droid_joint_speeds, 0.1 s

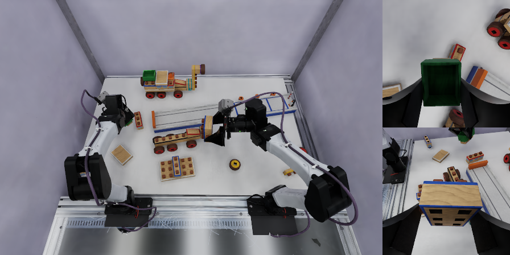R joints 26 72 49 0 -56 -15, 244 -34 238, 10 98 -20, 99 -11 -6, 75. L joints 4 81 55 -20 -15 -36, 374 352 132, 66 30 -69, 62 -74 27, 52. Camera -173 15 960, 51 2 -86, 1 -100 -2

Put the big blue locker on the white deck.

[0.00, 0.00, 0.00, 0.00, 0.00, 0.00, 0.60, 0.40, 0.66, 0.15, 0.22, -0.03, 0.41, 0.87]
